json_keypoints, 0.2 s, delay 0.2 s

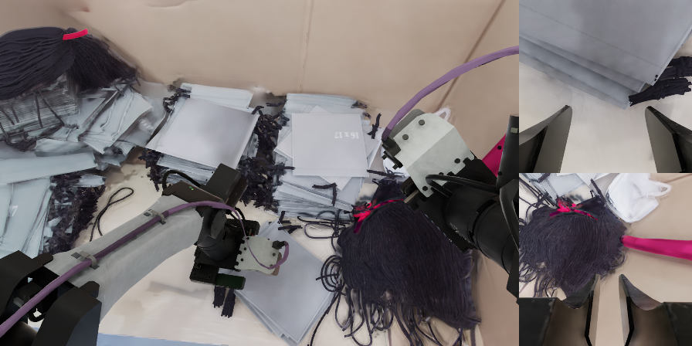R 330 -231 320, 73 4 -68, 54 -65 54, 20. L 309 90 30, -4 -27 -96, -99 15 0, 77. Camera 110 -7 705, 52 5 -85, 9 -100 0
{"right": {"points": [242.0, -235.5, 401.4, 318.9, -218.0, 308.8, 340.4, -244.0, 330.4]}, "left": {"points": [314.3, 122.6, 145.9, 261.5, 97.8, 30.5, 357.1, 83.1, 30.4]}}

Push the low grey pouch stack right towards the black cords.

{"right": {"points": [242.9, -237.0, 397.1, 314.1, -217.5, 300.4, 336.9, -244.0, 320.2]}, "left": {"points": [318.0, 122.3, 139.5, 264.2, 99.3, 24.0, 360.8, 84.8, 23.1]}}
